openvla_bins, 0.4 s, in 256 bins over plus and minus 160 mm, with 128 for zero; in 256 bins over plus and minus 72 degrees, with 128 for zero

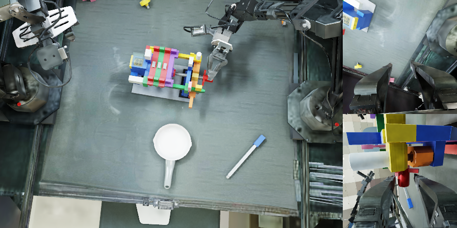R 119 -116 994, -41 91 10, 5 -9 100, 33. L -279 -189 833, 11 19 98, -92 39 3, 31. Camera 1031, 0 -23 -97

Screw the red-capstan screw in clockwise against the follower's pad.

128 129 127 174 135 126 133 128 128 128 128 128 128 127
